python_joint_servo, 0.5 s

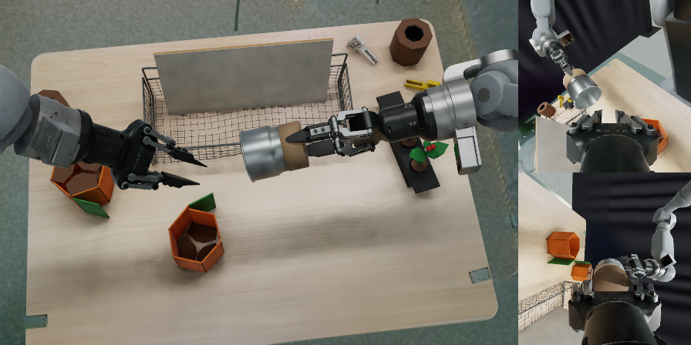R joints 14 43 -96 83 -51 34 48, 419 -41 253, -5 97 -22, -7 21 97, 67. L joints 31 -31 19 -96 -16 -18 69, 395 102 249, -12 -76 -64, -78 47 -41, 26. Camera 100 46 1077, 33 -4 -94, -11 -99 0
right.servo_j([0.243, 0.742, -1.676, 1.450, -0.883, 0.590, 0.839])
right.gripper.move(0.067)
left.servo_j([0.536, -0.541, 0.328, -1.683, -0.279, -0.321, 1.211])
left.gripper.move(0.026)

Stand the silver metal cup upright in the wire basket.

right.servo_j([0.130, 0.807, -1.663, 1.320, -0.833, 0.573, 1.081])
right.gripper.move(0.055)
left.servo_j([0.548, -0.604, 0.360, -1.468, -0.585, -0.356, 1.224])
